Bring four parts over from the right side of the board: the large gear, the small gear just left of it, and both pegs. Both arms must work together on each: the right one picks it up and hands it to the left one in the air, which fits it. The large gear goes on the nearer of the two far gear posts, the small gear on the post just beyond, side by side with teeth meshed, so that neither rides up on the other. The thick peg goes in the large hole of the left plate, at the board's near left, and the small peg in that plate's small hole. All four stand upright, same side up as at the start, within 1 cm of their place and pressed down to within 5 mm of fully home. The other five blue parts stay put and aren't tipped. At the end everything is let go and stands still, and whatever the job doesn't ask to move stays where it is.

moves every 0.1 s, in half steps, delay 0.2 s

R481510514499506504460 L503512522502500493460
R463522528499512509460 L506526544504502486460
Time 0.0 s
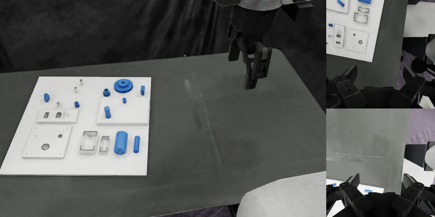C547 R538603372502600498520498402084e560516258 L415602348503600498520498402084e437515235

R444534543498518513460 L508542567502502480460
R431548553495518512461 L509558581499504477464
R426554557493518511475 L511564589497504478479
R421554561491516511489 L514566596495504478489
R417554562491516511500 L515564600496506480500
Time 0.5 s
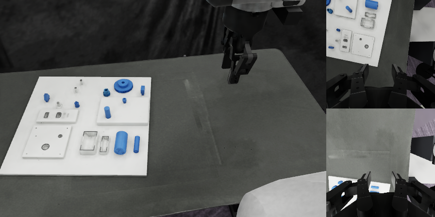C547 R531607378495600501512502401029e559514264 L415607357510599503520501402034e435513242

R417552562493516511500 L512562599498506480500
R417552562493516511500 L512562599498504480500
R417552562493514513500 L512562599498504482500
R419552561493514513500 L512562597498504482500
R419554561494510514500 L512562599498504482500
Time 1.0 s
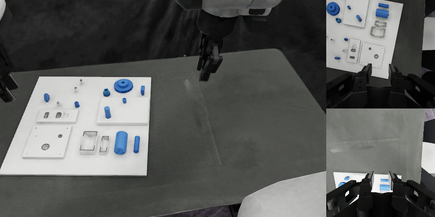C547 R518615388488599500504501400030e555509280 L417616372522598504518500402033e429509262

R419554561495506516500 L510564599500504481500
R418554559497504518500 L510564598501504483500
R418556559497502518500 L510566598501504483500
R421558561497498518500 L510568598499504484500
R422558560497498518500 L510566598499504484500
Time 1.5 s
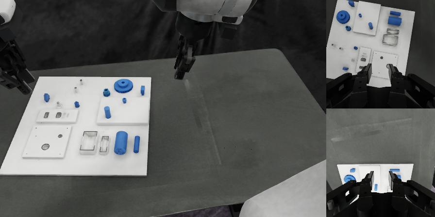C547 R505623398478598501499500400030e550509296 L419625388532595505517500401033e426510282

R421558563498498520500 L510568599501504483500
R419560563498498520500 L512570599501504483500
R421560561498496520500 L514568596501506483500
R421562561499496517500 L515570596500506481500
R419562561499496517500 L519568595500506481500
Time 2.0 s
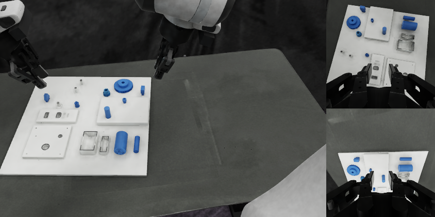C547 R492631407467594500498500400030e545511311 L421635403541591507516500401033e424516301

R421562561499498517500 L519568595500504479500
R419564561500498519500 L519568593500504479500
R421566561500498519500 L519570593500504479500
R422566558500498519500 L517568589500506479500
R424570558500498519500 L519564580501506477500
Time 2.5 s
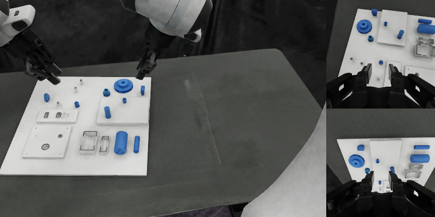C547 R478641417456590500499499400030e538518327 L424646420550586507514500401033e422527318

R424570558502498520500 L520558571501504477500
R428568556502500520500 L518552564502504479500
R449552543500500515500 L514536544501504483500
R458548538500500515500 L513530536501504483500
R460542533501500516500 L515524529502502480500
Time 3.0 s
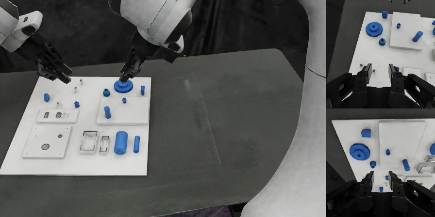C547 R467651424447585500499499400030e534526339 L427655430558581507512499401033e419537329

R462538531501500516500 L515522527502502480500
R469534527502500514500 L513522521503502482500
R471534522502500514500 L512520519503504482500
R474532519503500516500 L513520515503504482500
R476530516501500516500 L513518515501504483500
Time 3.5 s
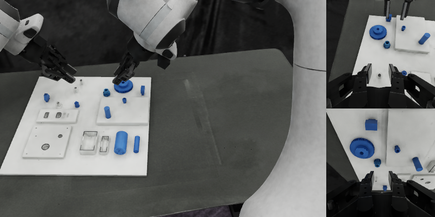C547 R462655427441581500499499400030e533531345 L429657432564577507511500401033e416542332

R480528515501500516500 L512518513501502483500
R483522514502500512500 L510514512502502485500
R483522512500500515500 L507512510502502487500
R482522510502500518500 L507510508501502489500
R482520508502498518500 L507508508501502491500
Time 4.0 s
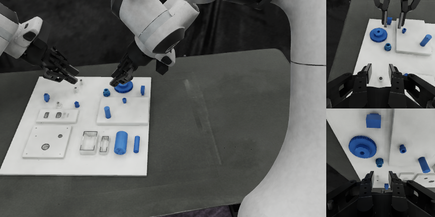C547 R460658429436577500499500400030e535534349 L430658433568573507510500401033e414545333

R486518509500498515500 L507508508500502494500
R488514508499498511500 L504508507
R487510506499498509500 L502508506
R487506504500498508500 L501506504
R486506502500498506500
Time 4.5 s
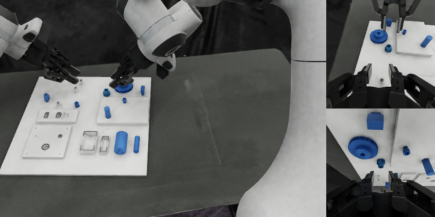C547 R459660430431573501499500400030e536537351 L431659434570571506510499400033e414546334

R490508501
R494508502 L499496498
R499504503 L499496498
L499496498
L501496496
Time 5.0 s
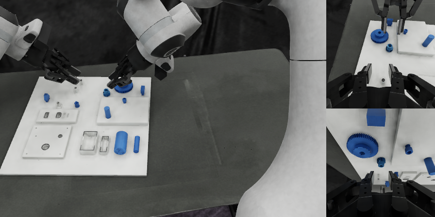C547 R457661430430571500500500400030e536538352 L431660435571570506509499400033e413547335

L501496496
L501498496
L501498496
L501498496
L501498496
L501498496
L501498496
R495510497 L501498496
R489518497 L501498496
R487520498 L501498496
R485526498 L501498496
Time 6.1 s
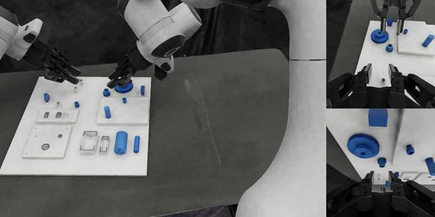C547 R457661430429571500500500400030e536538353 L431660435571570506509499400033e413547335

R484530501 L501498496
R483530505 L499498496
R484526509
R485526511
R482526510
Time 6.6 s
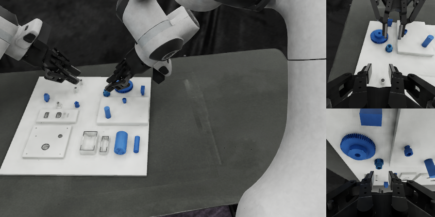C547 R455663428429570499501499400030e536540354 L431659434571570506509499400033e413547335

R486524509
R486524509
R487522511
R488518510
R491516511
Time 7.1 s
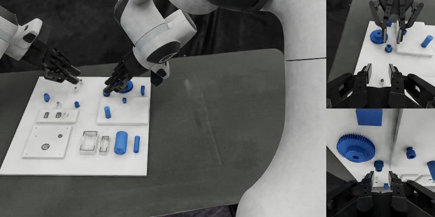C547 R454665428429570499501499400030e535541355 L431659434571570506509499400033e413547335

R493514511
R494514508
R494514508
R494512506
R495510504
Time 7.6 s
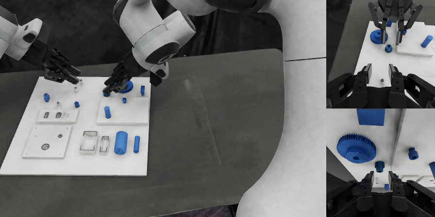C547 R453666429429571499500499400030e534542355 L431659434571570506509499400033e413547335

R497506503
R501502504
R503498503
R505496503
R504498501
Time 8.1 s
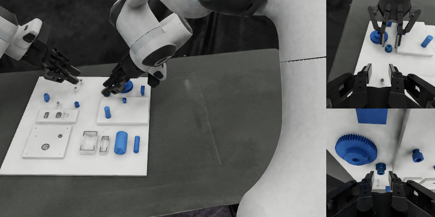C547 R452668430430571500500500400030e533544356 L431659434571570506509499400033e413547335

R504498499
R503498497
R501498496
R501498496
R501498496
R501498496498498501470
R501498496498498501470
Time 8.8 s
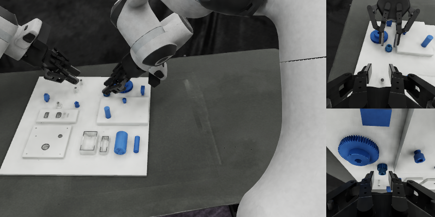C547 R453668430430571501499500400029e533544356 L430659434571570506510499400033e413547335

R501498496498498501472
R501498496498498501486
R501498497500498500486
R501498497500498500486
hold
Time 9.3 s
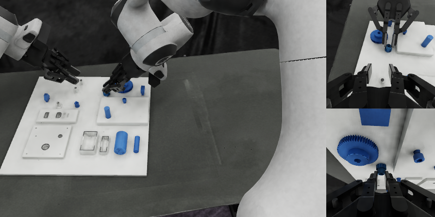C547 R453668430429571500500500400014e533543356 L430659434571570506510499400033e413547335

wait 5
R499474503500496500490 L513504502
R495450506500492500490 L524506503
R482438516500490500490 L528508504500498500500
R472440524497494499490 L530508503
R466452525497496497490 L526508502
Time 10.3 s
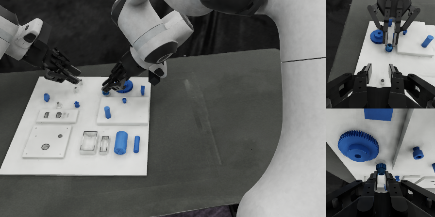C547 R452664430429570497505501400014e533542355 L432659434570571506509500400033e414547335

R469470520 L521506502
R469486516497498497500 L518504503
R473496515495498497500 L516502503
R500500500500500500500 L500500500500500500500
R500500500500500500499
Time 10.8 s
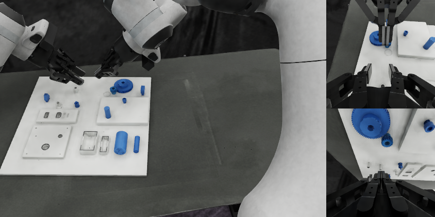C547 R447656433429571494509502400001e532541353 L434660434570571506509500400033e415547335

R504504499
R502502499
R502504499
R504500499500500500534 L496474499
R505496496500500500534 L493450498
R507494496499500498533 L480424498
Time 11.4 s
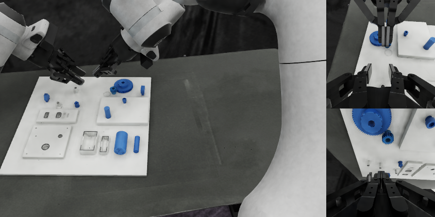C547 R446655433429570494510502400002e532541353 L434660434570571506509500400033e415546334

R508492493501500496521 L468402493
R510490491500500494510 L463396489
R513492488501502483500 L449400485
R514496483500502473500 L440412481496498495500
R513496481500504466500 L433420481496498495500
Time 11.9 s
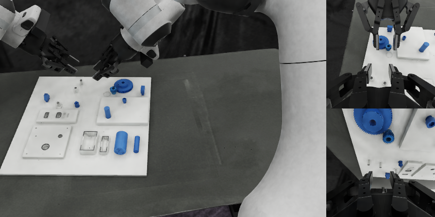C547 R447655433432573494511502401035e530540352 L428645435569572507509502400033e414541331

R509496482503506463500 L428432483496498495500
R509498482504506461500 L422440485
R514500483504506461500 L420446485
R517504482505508456500 L418456486
R522508483506508454500 L419462488
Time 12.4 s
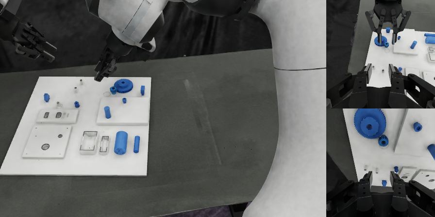C547 R448654430448585494513501401035e526537347 L414635433569572508510501401033e410538327

R517506486506508465500 L443474493
R514508483506506465500 L457490497
R518512484504506461500 L466506498498502494500
R520516483505502455500 L482518502498502494500
R516516484505496455500 L493526504498502494500
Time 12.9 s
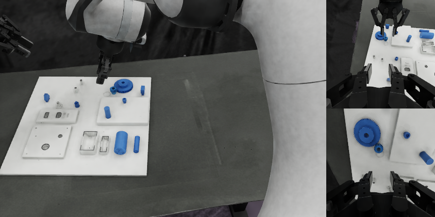C547 R451655428471596498513501401035e518535341 L402630430569572509512501401033e406538325

R507514489506486458500 L500520506
R503516497509478462500 L502512508
R501522504509472463500 L503504510
R501530510511470463500 L501500510503504497500
R498534513512468465500 L502498508
